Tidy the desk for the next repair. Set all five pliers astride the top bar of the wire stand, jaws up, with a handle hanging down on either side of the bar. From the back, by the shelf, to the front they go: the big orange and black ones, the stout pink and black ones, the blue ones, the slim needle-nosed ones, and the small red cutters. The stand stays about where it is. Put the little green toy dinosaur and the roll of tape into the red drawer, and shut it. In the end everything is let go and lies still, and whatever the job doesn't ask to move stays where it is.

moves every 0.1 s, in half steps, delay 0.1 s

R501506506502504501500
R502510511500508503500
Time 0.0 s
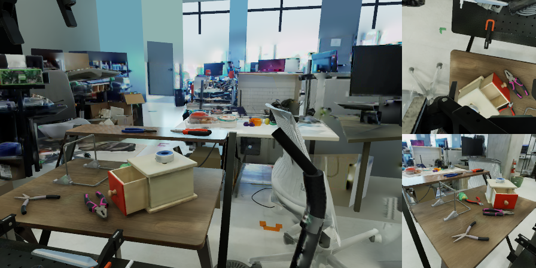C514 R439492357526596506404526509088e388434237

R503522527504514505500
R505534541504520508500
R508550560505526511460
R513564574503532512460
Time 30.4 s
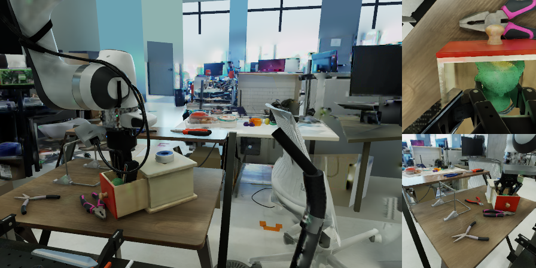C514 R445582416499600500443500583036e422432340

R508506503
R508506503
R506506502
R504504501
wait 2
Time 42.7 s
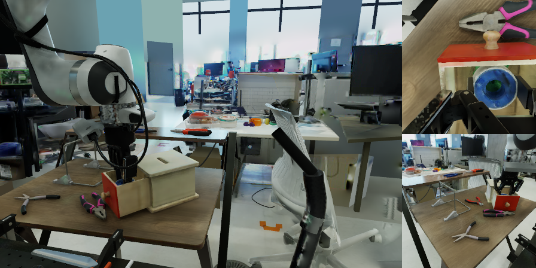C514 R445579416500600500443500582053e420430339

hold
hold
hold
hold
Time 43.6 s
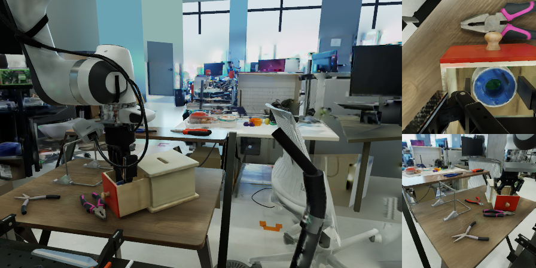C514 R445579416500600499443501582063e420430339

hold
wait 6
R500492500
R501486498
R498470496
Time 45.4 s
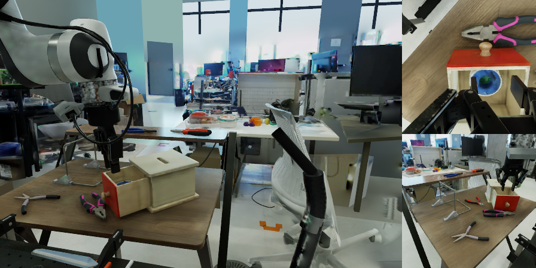C514 R437565411509600502443503582046e413421327

R448530455517500487500
R463548469516500492500
R474556481514500495500
R490558497511500498500
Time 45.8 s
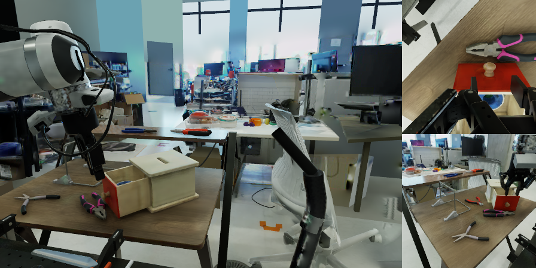C514 R431569405517598508443504582046e410420325

R500560510510500500500
R512552521511500498500
R520546530511498495500
R529534541512498494500
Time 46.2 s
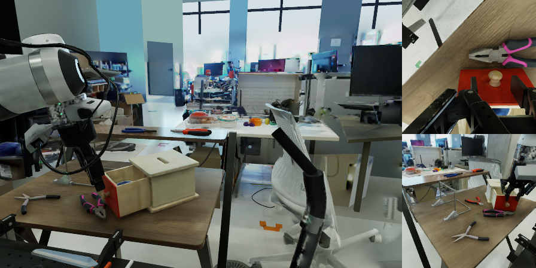C514 R434575405521597511443503582046e410422329

R536528549512498494500
R540526554513498492500
R546524556513498492500
R546526556513498492500
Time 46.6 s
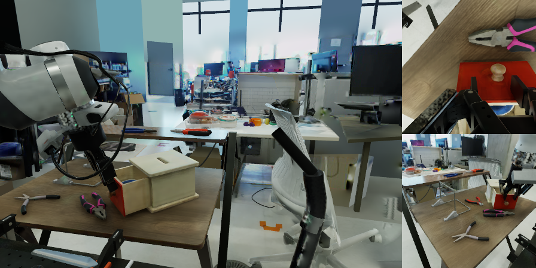C514 R441576410526595515444503583046e409425334

R544526554511496491500
R541526549511496491500
R536526546510496493500
R527526542511496495500
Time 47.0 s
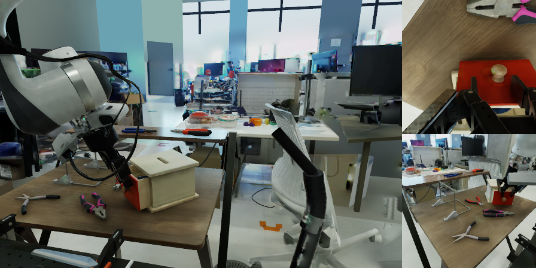C514 R449577416532593519444503583046e407429340

R525526538510496497500
R518524533508496499500
R514522528506496499500
R508520523504496501500
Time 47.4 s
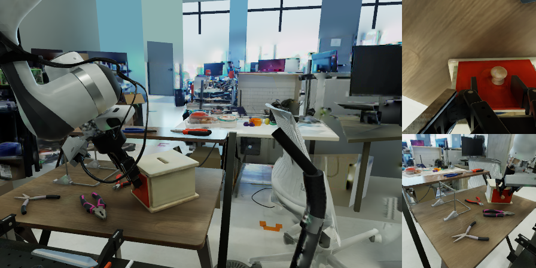C514 R453578419535591521445502583046e404432344

R505518521504496501500
R501518518505496504500
R498516516505496504500
R498516513505496504500
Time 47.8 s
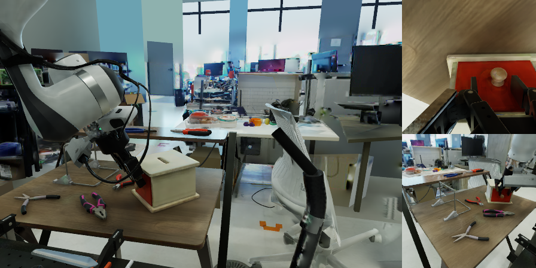C514 R454578421536591521444503583046e404433345

R496516512505496504500
R496516512505496504500
R495516511505496504500
R496514509504496505500
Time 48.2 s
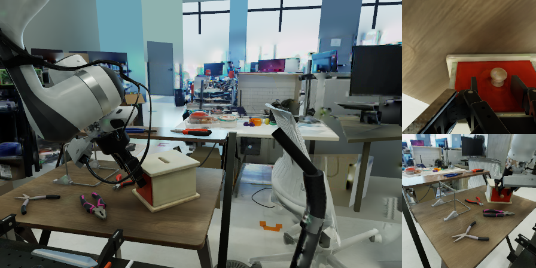C514 R454579421536591522444502583046e403434346

R497514508
R496510505
R498506503
hold
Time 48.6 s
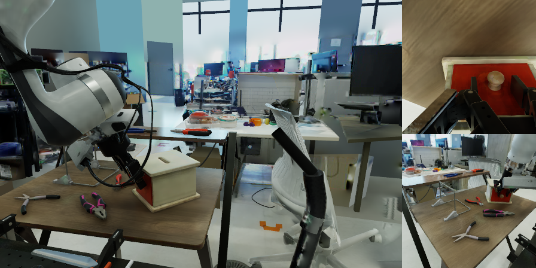C514 R454581422535591524443500582046e403435347

hold
hold
hold
hold
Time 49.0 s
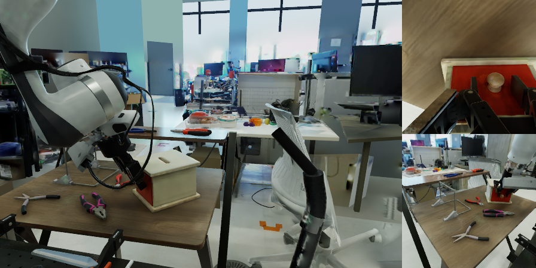C514 R454581422534591524443500582046e404436348

R498496499
R498496499
R498496499
R495494496
R492492494
R487484491498498499500
R481478486498496496500
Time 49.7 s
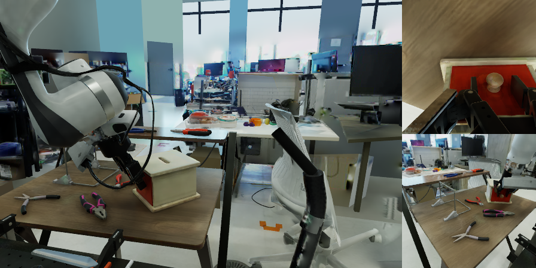C514 R454581423534591524443499582046e404435347

R476466482495490494500
R472458477490482490500
R474446478485472484500
R477438481481464479500
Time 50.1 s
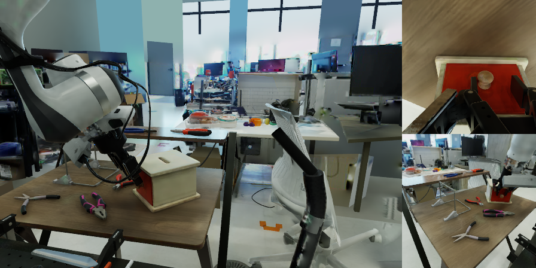C514 R450577423534590525437502577046e403433344

R479428492474454474531
R479422502470444470531
R486418519464432464528
R496416536459424461519
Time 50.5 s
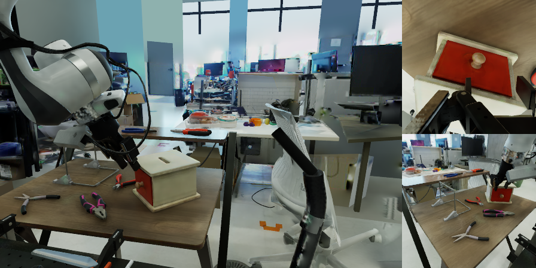C514 R447567426540588525420521556067e403428338

R511418560453418456510
R522424578448414452500
R530432596444412452500
R533442611441412452500
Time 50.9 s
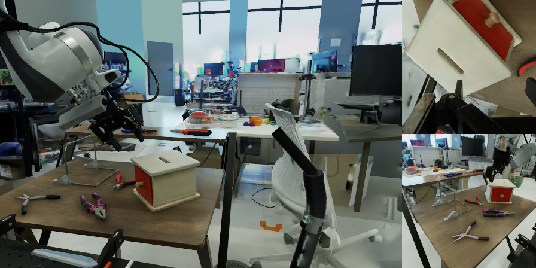C514 R449553437549584525413548509077e404426335

R538456621438414453500
R543470632435416450500
R545486639432418451500
R546496644429418451500
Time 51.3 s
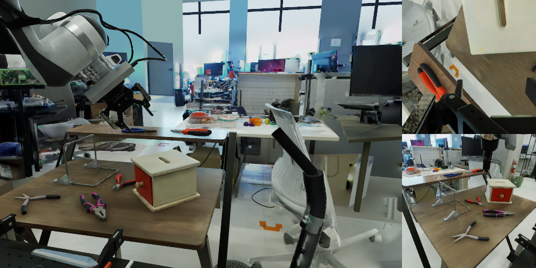C514 R455543455557578526435562457077e405430341

R546506644426420452500
R546512644426422452500
R546524637428426453500
R545532629427430454500
